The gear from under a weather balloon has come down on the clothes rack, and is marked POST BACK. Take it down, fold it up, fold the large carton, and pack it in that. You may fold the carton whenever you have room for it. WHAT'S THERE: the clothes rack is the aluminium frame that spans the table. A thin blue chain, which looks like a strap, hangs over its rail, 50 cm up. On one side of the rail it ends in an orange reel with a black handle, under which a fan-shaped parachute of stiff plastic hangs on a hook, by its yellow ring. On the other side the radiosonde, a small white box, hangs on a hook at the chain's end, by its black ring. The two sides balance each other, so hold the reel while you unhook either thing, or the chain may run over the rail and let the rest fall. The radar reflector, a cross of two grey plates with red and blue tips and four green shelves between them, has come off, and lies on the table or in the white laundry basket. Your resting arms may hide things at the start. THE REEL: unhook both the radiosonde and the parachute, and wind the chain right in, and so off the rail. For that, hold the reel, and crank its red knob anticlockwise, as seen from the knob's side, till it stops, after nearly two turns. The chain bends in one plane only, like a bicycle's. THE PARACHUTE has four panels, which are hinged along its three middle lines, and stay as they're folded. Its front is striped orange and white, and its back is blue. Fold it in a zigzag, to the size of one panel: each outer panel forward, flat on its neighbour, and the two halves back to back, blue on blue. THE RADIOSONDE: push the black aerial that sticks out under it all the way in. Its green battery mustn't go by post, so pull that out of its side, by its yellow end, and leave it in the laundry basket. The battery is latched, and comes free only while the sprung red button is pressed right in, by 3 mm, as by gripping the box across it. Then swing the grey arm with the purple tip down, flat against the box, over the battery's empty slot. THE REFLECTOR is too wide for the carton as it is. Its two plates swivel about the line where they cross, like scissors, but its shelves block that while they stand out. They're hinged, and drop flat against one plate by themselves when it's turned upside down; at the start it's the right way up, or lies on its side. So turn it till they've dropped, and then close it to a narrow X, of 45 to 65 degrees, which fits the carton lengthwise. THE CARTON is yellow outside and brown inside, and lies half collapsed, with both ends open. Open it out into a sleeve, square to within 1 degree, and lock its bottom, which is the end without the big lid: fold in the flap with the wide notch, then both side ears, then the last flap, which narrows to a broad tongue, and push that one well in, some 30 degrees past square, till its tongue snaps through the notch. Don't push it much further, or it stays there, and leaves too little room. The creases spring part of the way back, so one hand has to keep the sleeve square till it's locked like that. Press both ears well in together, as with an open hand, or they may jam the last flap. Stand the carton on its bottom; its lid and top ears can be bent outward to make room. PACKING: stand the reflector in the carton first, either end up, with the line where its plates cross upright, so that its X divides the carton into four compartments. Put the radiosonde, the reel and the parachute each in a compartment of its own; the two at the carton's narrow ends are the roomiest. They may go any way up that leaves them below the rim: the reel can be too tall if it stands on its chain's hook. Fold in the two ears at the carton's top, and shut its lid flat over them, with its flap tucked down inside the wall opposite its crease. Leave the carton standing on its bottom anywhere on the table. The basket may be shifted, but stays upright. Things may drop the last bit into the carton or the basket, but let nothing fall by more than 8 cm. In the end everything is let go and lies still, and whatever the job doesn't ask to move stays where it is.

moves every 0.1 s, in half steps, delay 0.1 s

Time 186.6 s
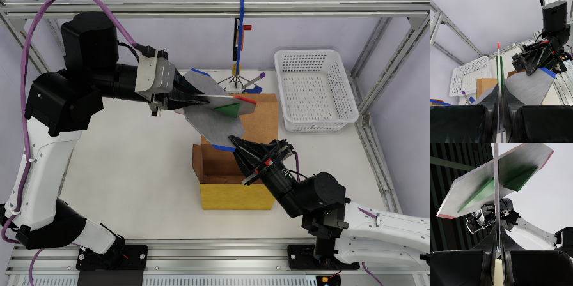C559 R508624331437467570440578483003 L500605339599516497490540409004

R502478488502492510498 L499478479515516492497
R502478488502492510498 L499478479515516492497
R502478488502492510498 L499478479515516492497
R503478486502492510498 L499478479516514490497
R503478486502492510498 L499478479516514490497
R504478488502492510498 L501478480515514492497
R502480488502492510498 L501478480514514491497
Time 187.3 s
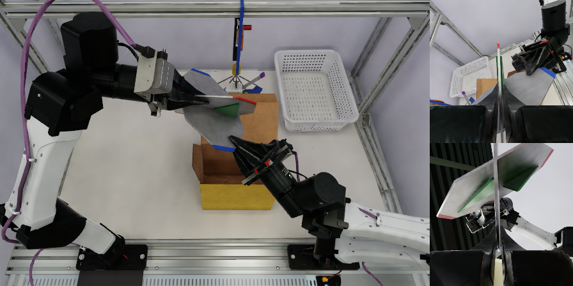C559 R508624331436467570440578483003 L500605339599516496490541409004

R501480489502492510498 L501478480514514491497
R501480489502494510498 L501478480514514491497
R504480488502494510498 L500478482514514491497
R504478488502494510498 L500478482514514491497
R506478489502494510497 L500480482514512491497
R505480491502494510497 L502480483513510493497
R505480491500494509497 L501480485513510493497
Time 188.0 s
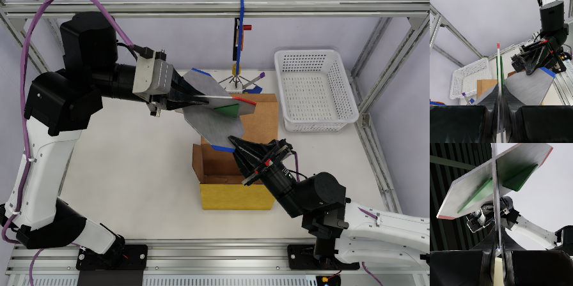C559 R507624330436466569440578482004 L500605338599516495489541410004

R505480491500494509497 L501480485513510493497
R505482491500494509497 L500480487513510493497
R503482490500494509497 L501480485513510493497
R502484492500494509497 L501482485513510493497
R502484492500494509523 L501482485513510493497
R503484490500494509523 L501482485513510493497
R505484494502498505520 L500484487510508494497
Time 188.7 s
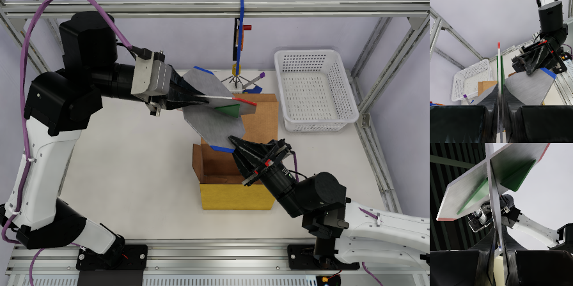C559 R507622329434465566438576479015 L500603338599514493487545412003

R506504510502510496500 L498496490
R503518520500516491500 L497502492493498501497
R504522522501520489500 L497504494489496503497
R506522523502522488500 L496508495489496503497
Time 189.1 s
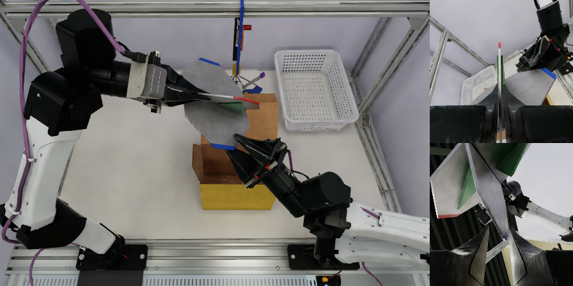C559 R507618326432460561435572474026 L501601337599511490486552415003

R518528514502522488500 L493508496488496505497
R525536504502522488500 L493508496488496505497
R534546495500522487500 L494508495488496505497
R539558498499526484500 L496512495487496504497
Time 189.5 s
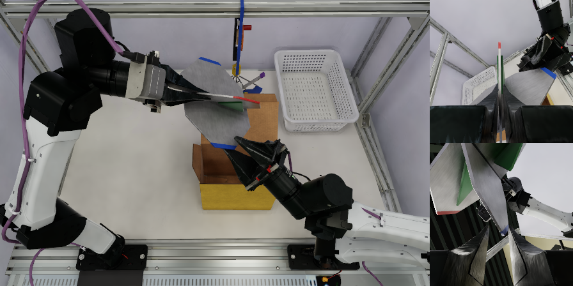C559 R508617323431459559435571473026 L501600337599511489485553416003

R535564507499530479500 L496516498486494506497
R520572517499532475500 L496516498486494506497
R506580523500532470500 L495514497486494506497
R498584526499532468500 L494514499486494506497
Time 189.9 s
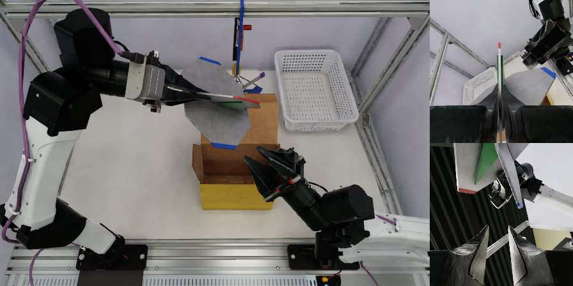C559 R517615317433454557430566472026 L501600337599511489485553416003

R501576525500532470500 L494514499486494506497
R503572524500532470500 L495514497486494506497
R501574525500530470500 L495514497486494506497
R501572525500530470500 L495514497486494506497
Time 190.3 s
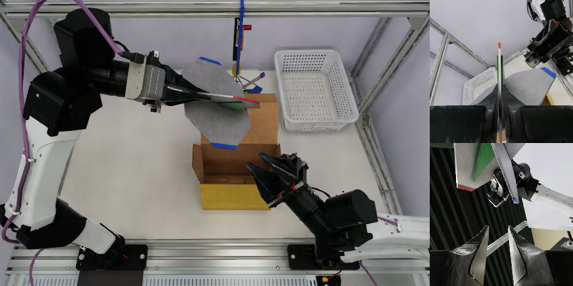C559 R518617315433454558431567472026 L501600337599511489485553416003

R497570528500530470500 L495514497486494506497
R491570531500530470500 L495514497486494506497
R487570534500530469500 L495514497486494506497
R487568534502530470500 L494514499486494506497
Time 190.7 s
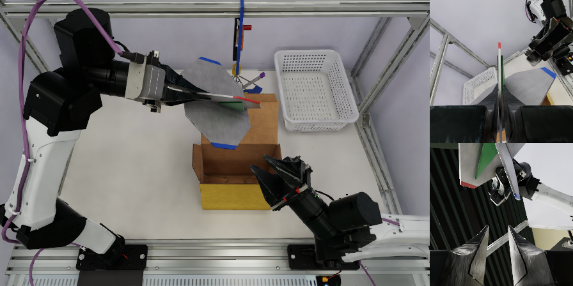C559 R520618315433455559431566472026 L501600337599511489485553416003

R488566532501528471500 L496512500488494505497
R488566532501528471500 L496510500489494503497
R488566532501528471500 L496506500492496503497
R488564532501528471500 L496506500494496503497
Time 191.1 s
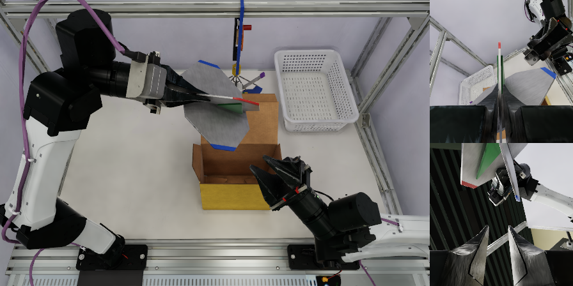C559 R520618315433455559431567472026 L501602337599512490485550414003

R488564532501528471500 L496500498495496502497
R488562532500528473500 L497500496
R488564532500528473500 L496498498
R488564532500528473500 L496498500
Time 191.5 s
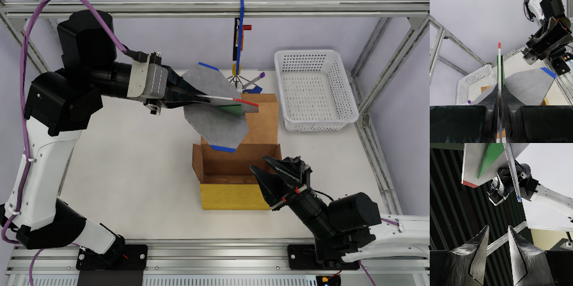C559 R520618315433455559431567473026 L501602337599512490485548414003

R486564531501526471500 L496498498
R486564531501526471500 L496498498
R484564530501526471500 L496498498
R484564530501526471500 L496498498
R484564530501526471500 L496498498
R484564530501526471500 L496498498
R484564530501526471500 L496498498
